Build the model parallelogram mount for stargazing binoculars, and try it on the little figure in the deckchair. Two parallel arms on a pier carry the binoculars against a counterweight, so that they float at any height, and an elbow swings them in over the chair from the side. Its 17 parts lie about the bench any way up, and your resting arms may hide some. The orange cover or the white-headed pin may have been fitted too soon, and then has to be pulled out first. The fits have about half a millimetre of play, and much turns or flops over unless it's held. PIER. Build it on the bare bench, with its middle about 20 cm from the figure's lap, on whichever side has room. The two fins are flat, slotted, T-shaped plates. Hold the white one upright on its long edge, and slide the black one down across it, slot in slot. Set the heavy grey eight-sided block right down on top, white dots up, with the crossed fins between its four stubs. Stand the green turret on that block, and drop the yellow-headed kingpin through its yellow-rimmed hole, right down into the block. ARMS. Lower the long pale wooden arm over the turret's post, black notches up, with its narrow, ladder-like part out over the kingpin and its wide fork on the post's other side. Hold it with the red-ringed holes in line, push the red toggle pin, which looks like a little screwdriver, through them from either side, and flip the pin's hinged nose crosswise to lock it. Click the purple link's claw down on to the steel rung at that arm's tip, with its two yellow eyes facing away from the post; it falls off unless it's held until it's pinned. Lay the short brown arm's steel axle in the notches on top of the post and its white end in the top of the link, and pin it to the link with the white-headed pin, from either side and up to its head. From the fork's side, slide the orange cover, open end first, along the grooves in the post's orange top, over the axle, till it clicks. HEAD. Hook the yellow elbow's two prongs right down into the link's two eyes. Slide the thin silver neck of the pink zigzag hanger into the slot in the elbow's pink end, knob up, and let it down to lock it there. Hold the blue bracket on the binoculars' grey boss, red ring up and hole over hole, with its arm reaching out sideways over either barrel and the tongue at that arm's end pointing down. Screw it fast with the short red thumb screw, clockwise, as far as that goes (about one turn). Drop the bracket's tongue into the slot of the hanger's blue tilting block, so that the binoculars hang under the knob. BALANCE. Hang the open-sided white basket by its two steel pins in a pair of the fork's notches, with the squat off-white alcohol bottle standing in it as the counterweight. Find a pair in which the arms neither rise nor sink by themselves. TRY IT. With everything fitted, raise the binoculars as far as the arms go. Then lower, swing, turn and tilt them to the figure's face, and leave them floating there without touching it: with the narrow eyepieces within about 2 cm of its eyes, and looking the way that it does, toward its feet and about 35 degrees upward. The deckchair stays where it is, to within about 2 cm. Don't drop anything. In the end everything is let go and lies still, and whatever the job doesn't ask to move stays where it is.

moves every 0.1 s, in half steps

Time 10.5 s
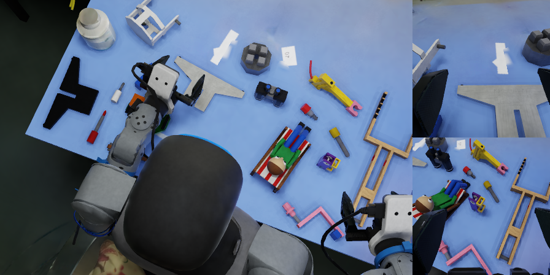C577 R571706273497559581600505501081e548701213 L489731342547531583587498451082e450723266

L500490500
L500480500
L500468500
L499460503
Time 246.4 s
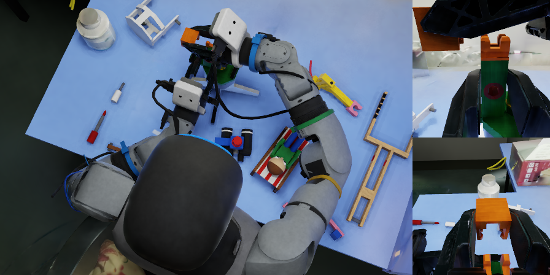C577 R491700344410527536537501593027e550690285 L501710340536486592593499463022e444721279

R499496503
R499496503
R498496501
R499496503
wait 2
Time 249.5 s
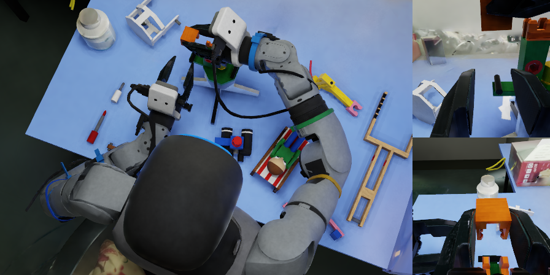C577 R491700344411527536538501593027e549689285 L487712339532496595595502468032e433715273

L391510569485482505500
L382510570490480501500
L376510570494478500500
L380506562499478496500
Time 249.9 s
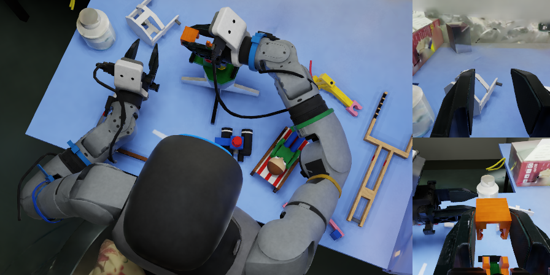C577 R491700344411527536538501593027e549689285 L469715349523504597597502477032e426710273

L384504557502478495500e493494492
L402502546505482496500e501502491
L414502538506484498500
L435502526506488498500
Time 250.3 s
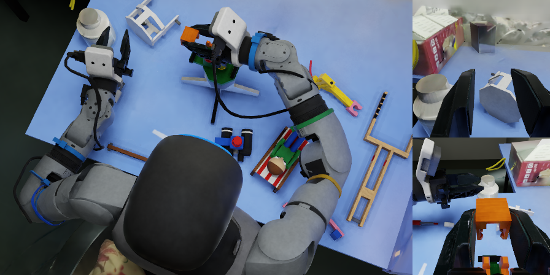C577 R491700344411527536538501593027e549689285 L455717356516503599599500484032e426709272

L450502519504490499500
L468498513504492499500
L480494509504494499500
L486492507
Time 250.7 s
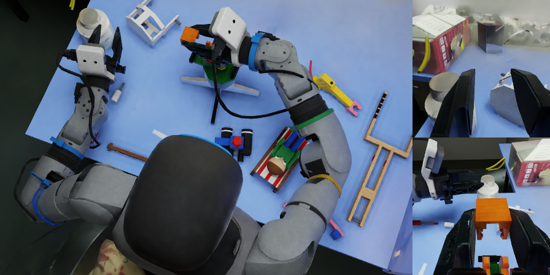C577 R491700344411527536538501593027e549689285 L451718358513502599599499487032e426710272

L487492505
L487492505
L489492504
L491494503
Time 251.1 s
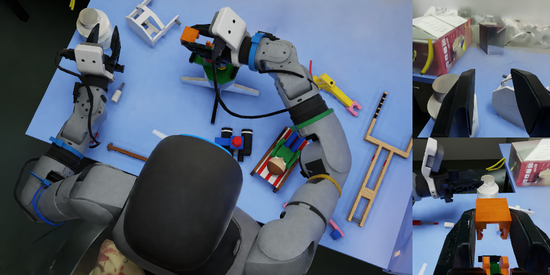C577 R491700344411527536538501593027e549689285 L450717358512501599599499488032e426710272

L494498502
L496498501
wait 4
R499490498
R499480498
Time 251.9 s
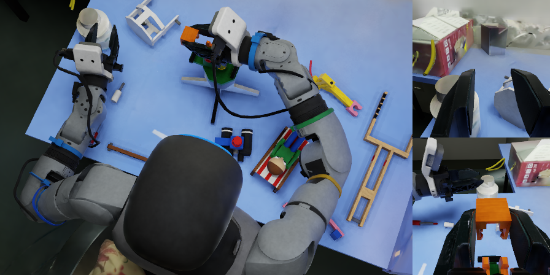C577 R491699344411527536538500593027e549689286 L449717358512501599599499488032e426710272

R499470498
R500462500
R492452503502506499490
R485444505503512497490
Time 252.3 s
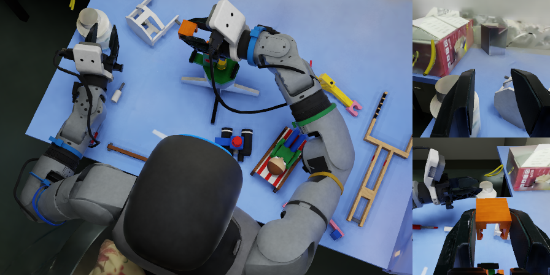C577 R490692345412528538539498592027e550686287 L449717358512501599599499488032e426710272

R476444504504518494490
R471450502502522493490
R466474493502524495490
R461496484503524497490
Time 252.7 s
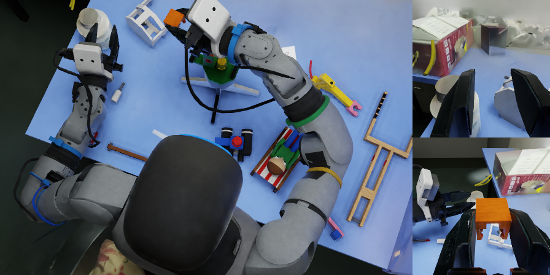C577 R484685345419530550551493586027e548683288 L449717358512501599599499488032e426710272

R461530471504524499490
R460554463504526501490
R463582453503524501490
R463598447501522504490
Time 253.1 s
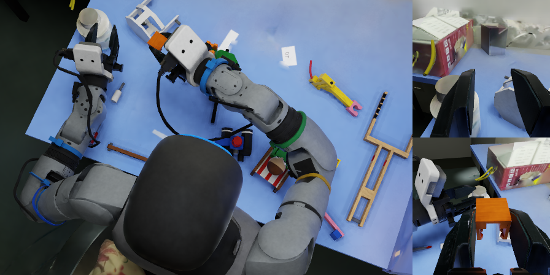C577 R477697338427529562563494578027e544695285 L449717358512501599599499488032e426710272

R472608448501522504490
R475608452504520505490
R479610452503516503490
R479614452501514504490
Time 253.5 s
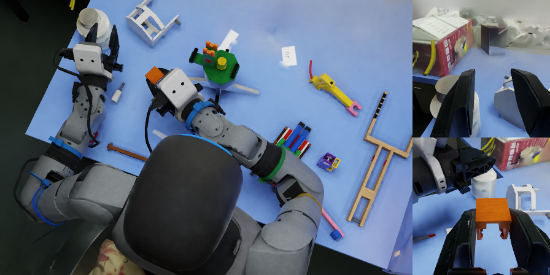C577 R474717330435528570573496569027e541709274 L449717358512501599599499488032e426710272

R483616455499512504490
R483614455499510504490
R485602461501508504490
R483590463501504504490
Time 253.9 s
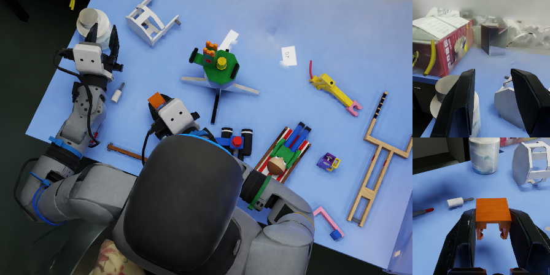C577 R473736325441528576579499562027e538716265 L449717358512501599599499488032e426710272

R485572474
R487558479501498502490
R486542484
R487532486
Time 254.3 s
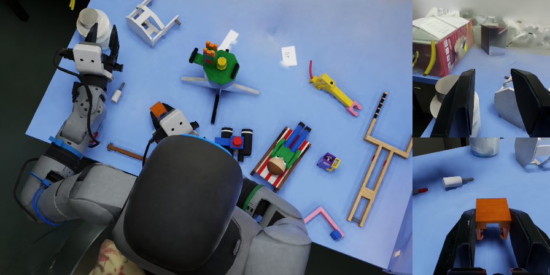C577 R473746323442527577580499560027e534718262 L449717358512501599599499488032e426710272

R487518486
R487508486
R486502484
R484502484497496503490
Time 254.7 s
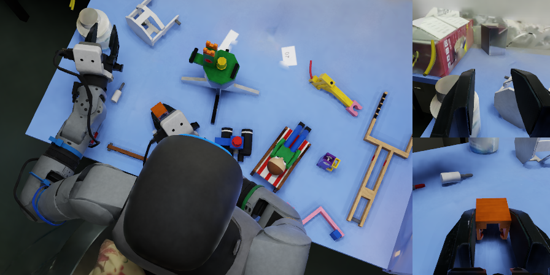C577 R473747324442527577580498560027e533718262 L449717358512501599599499488032e426710272

R484502484497496503490
R486502484
R489500487
R491498492
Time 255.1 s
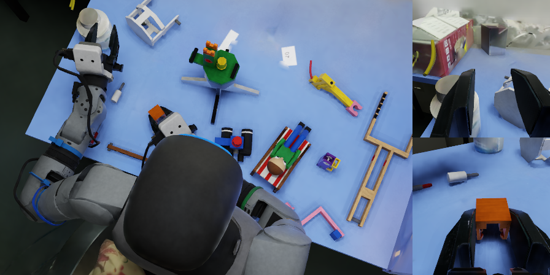C577 R472747322441527576579500561027e533718261 L449717358512501599599499488032e426710272

R496500495
hold
hold
hold
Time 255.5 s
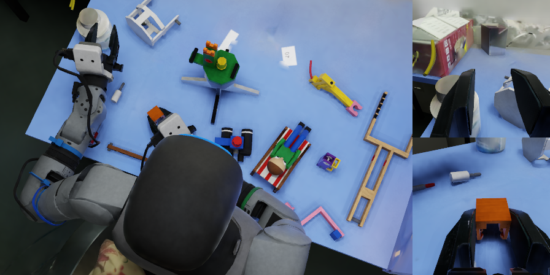C577 R471747321440527576579500562027e533718261 L449717358512501599599499488032e426710272

hold
R500504500
R502506499
R502508499502500499490
R500508500
R501508502
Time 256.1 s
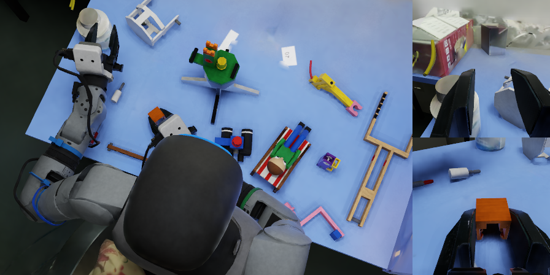C577 R472749321441527576579499562027e532718261 L449717358512501599599499488032e426710272

R498508501
R500508500
R498508501
R500506500
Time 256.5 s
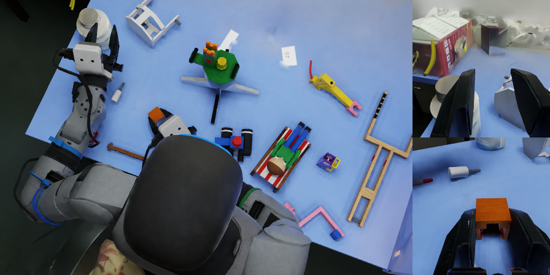C577 R472749322440526576579500562027e531718261 L449717358512501599599499488032e426709272

R500510500
R502512499
R502512499
R503512497
